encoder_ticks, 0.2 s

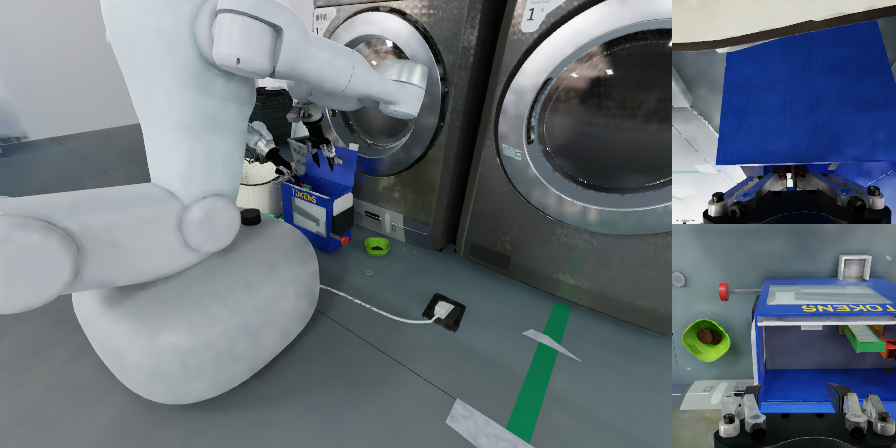R joints 12 66 -59 107 -39 6 -87, 436 7 337, 31 0 -95, -1 100 0, 60. L joints 17 -39 43 -64 141 20 -59, 448 150 225, 0 -85 -52, 100 1 0, 5. Camera -395 -740 728, 67 56 -49, 64 -77 0
2182,2804,1378,3261,1599,2121,1059,60,2245,1602,2542,1321,3649,2274,1374,5

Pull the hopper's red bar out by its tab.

2182,2804,1378,3261,1599,2121,1059,60,2245,1607,2541,1330,3645,2282,1364,0
